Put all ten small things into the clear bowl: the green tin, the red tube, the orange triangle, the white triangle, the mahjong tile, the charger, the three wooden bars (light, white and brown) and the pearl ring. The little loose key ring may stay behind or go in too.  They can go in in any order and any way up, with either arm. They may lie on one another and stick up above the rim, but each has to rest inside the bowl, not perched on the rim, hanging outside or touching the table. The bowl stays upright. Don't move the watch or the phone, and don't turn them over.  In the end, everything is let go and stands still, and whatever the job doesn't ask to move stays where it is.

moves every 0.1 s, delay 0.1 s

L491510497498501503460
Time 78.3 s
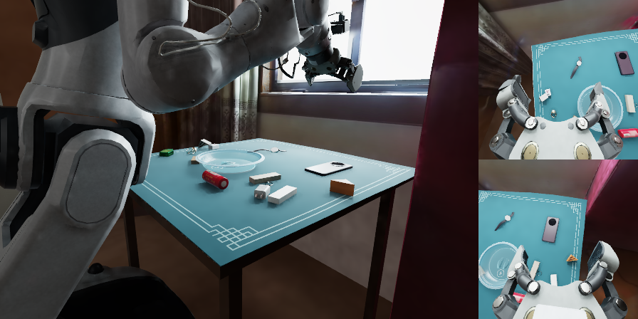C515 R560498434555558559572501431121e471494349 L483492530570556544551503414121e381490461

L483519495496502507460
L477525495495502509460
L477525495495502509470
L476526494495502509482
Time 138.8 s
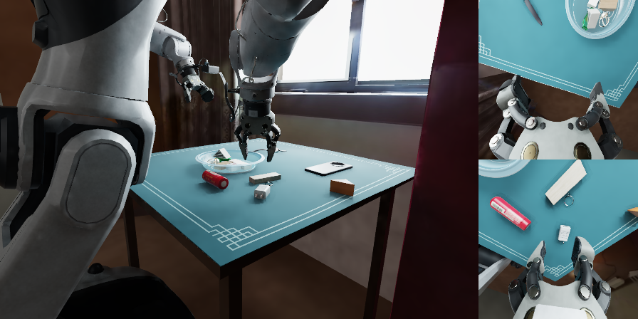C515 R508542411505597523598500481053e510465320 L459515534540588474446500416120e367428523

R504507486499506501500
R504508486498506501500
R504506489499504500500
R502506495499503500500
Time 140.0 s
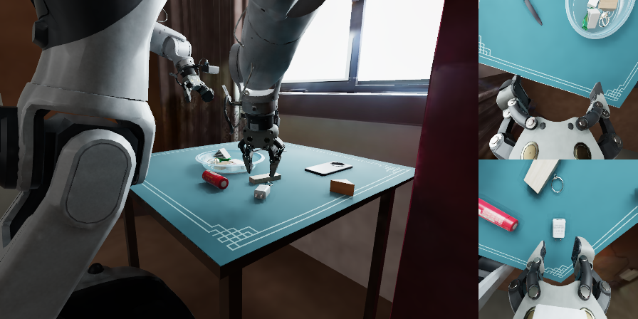C515 R510549406507598520594500467053e508465318 L459515534540588474446500416120e367428523

hold
R500512503500502500500
R501524506500505500500
R500526507500505501500
R499523506
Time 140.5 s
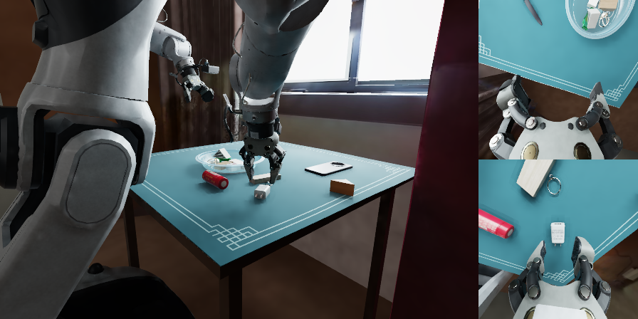C515 R511555407508598519593499463053e506468320 L459515534540588474446500416120e367428523

R500517505
R500512504
R501505503501500500460
R501502502500500500460
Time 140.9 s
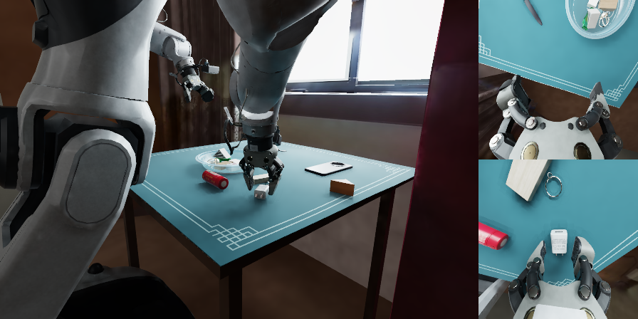C515 R511561408508598519592500462047e504471323 L459515534540588474446500416120e367428523

R500500501500500500460
R500500501500500500470
R500500501500500500470
R500500501500500500470
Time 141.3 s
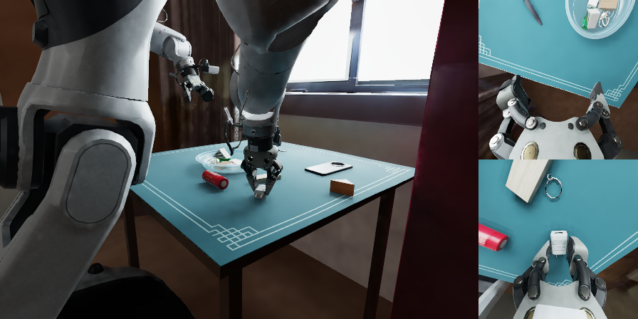C515 R511561408508598519592500462030e505471323 L459515534540588474446500416120e367428523

R500485501
R500470500
R497462513501497499490
R492462522501495499490
R493476519502496499490
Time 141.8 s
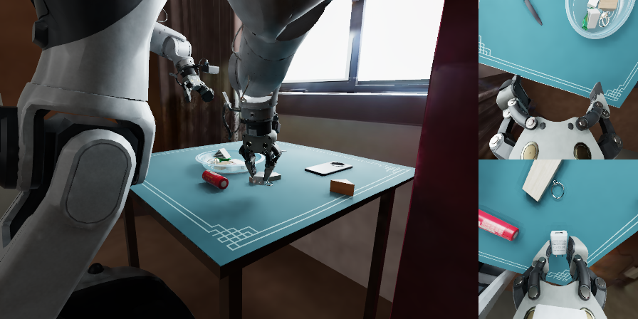C515 R509551410507598518593500463030e506470322 L459515534540588474446500416120e367428523

R498491510
hold
hold
hold
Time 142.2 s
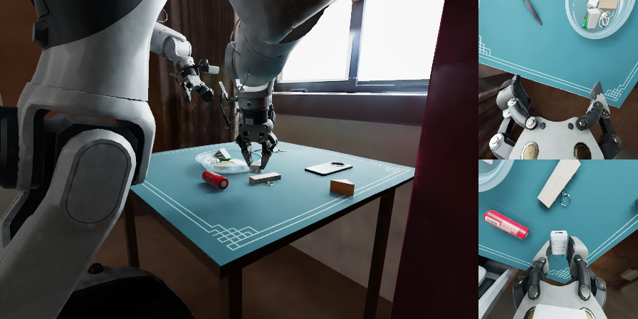C515 R508547414507598520594500466030e507471325 L459515534540588474446500416120e367428523

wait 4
R493497512500499500490
R487495523500497500490
R482494532501496501490
R482495532500496501490
R482496533500496501490
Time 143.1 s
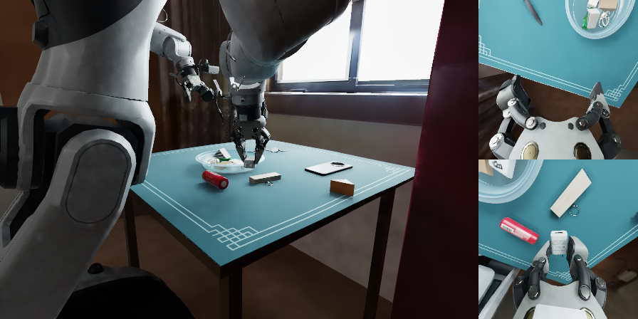C515 R503545422507598519595499469030e507476332 L459515534540588474446500416120e367428523

R482496533501496500490e507509534
R482497533501496500490e509506534
R483498532500495500490
R483498532500495500490
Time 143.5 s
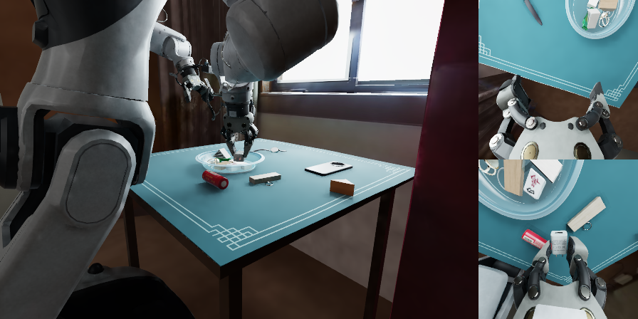C515 R497545434506598520597500475030e509480345 L459515534540588474446500416120e367428523

R481498532501495500490
R481499532501495501490e503502536
R481500532500496501490e505499538
R485500533500496499490
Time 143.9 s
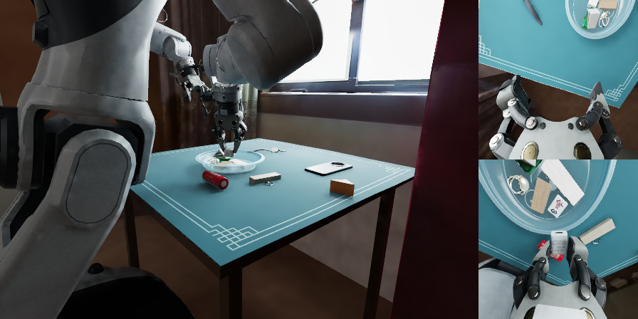C515 R490545447504598520598500481030e508483358 L459515534540588474446500416120e367428523

R482501533500495500490
R482507530500495500490
R483511528500496500490e496497532
R488516519e500496523
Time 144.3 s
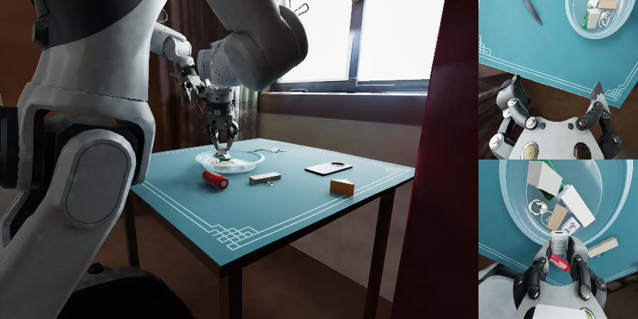C515 R483547459503598521599500486030e507483371 L459515534540588474446500416120e367428523

R496519511500498499490
R499518502
R498514499
R498508498499500501514
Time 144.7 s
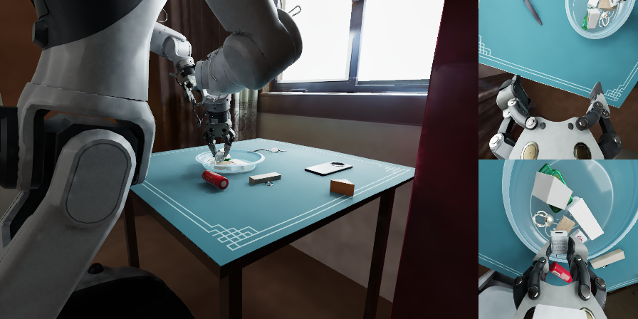C515 R482553463503598521599499489030e506483376 L459515534540588474446500416120e367428523

R498504498499500501512e503498501
R498501499500500501510e504497501
hold
hold
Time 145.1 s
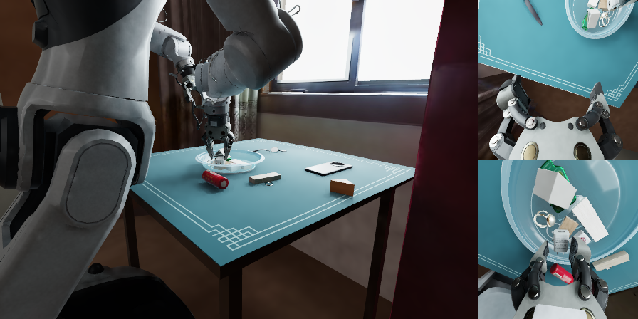C515 R481554463502598521599500489041e506482377 L459515534540588474446500416120e367428523

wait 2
R500487499
R500474499
R501469491501493500500
R503470481501486499500
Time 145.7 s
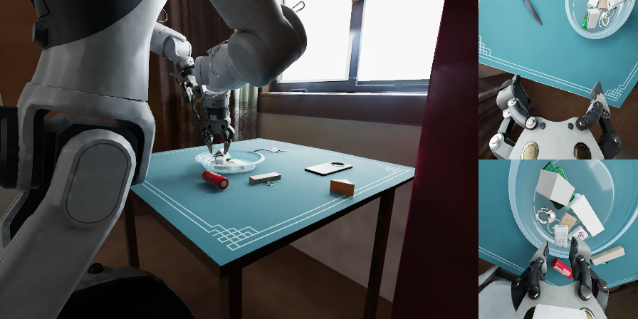C515 R480548462501598521600501490041e509481376 L459515534540588474446500416120e367428523

R504484483500491499500e521486491
R503495494e512490499
R503500499
hold
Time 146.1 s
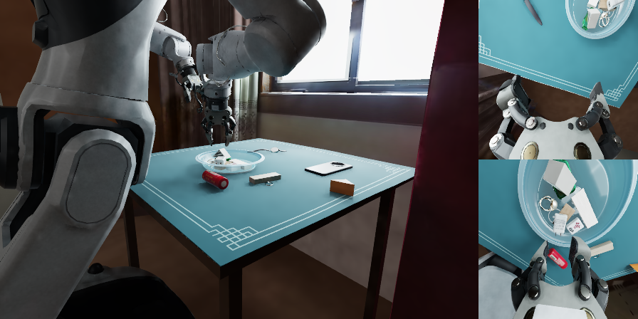C515 R481543457500598521600500500041e515477373 L459515534540588474446500416120e367428523

hold
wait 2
R500496487500494500516
R500493475500488500516
R502494466499485500511
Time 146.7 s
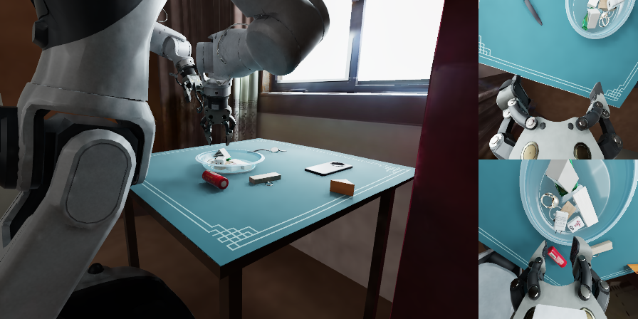C515 R481541454499598521600500506050e516476371 L459515534540588474446500416120e367428523

R504496464499485500500e521480474
R504499464500485500500e521478474
R507499464500485498500
R505501463499485499500
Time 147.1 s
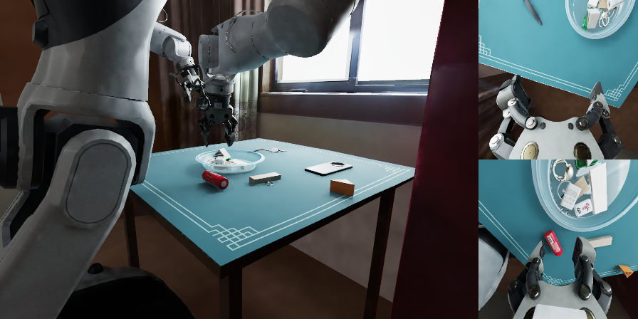C515 R481540441494598520596500528057e523469360 L459515534540588474446500416120e367428523

R503503467500487500500
R504503477500492500500
R502507483499493499500
R501510487500492499500e504493494
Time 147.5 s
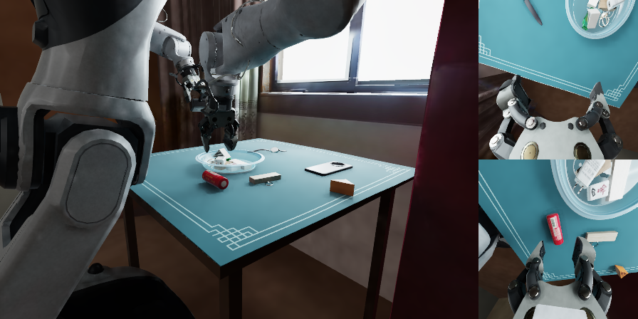C515 R482541430491598519590500543057e526465351 L459515534540588474446500416120e367428523

R499511487500492500500e504493495
R502508490499495500500
R501508495499496500500
R501508499500496499500
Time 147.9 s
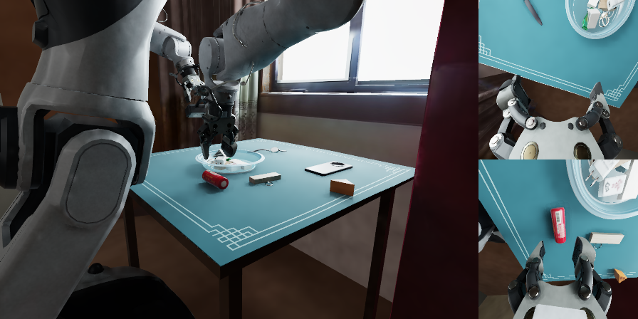C515 R481545426489598518586500551057e527463349 L459515534540588474446500416120e367428523

R500508501500497499500
R498507502500497500500
R499505501
R499505500500497500500
